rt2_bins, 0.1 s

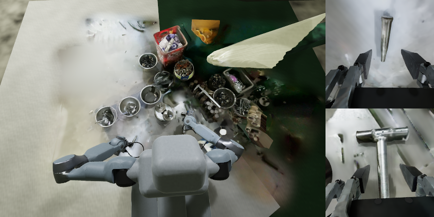R 396 -216 80, 29 -10 -95, -33 -94 0, 56. L 217 325 96, 15 -13 -98, 44 90 -5, 52. Camera 26 43 1481, 34 -2 -94, -7 -100 0

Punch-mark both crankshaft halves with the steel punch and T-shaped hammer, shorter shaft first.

0 128 128 128 128 128 128 115 128 128 126 130 125 124 123
